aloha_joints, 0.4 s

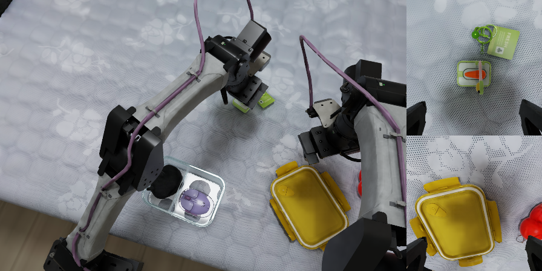R joints 2 114 104 -79 2 -28, 382 -225 148, 1 -4 -100, 50 -87 4, 85. L joints -24 140 133 -61 1 -2, 511 -2 106, 33 -16 -93, -38 -92 2, 78. Camera 81 -24 806, 37 11 -92, 28 -96 0
[-0.421, 2.452, 2.317, -1.069, 0.010, -0.037, 0.87, 0.037, 1.994, 1.809, -1.380, 0.043, -0.489, 0.95]

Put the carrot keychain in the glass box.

[-0.431, 2.545, 2.387, -1.078, -0.020, -0.053, 0.88, 0.037, 1.991, 1.830, -1.394, 0.032, -0.498, 0.96]
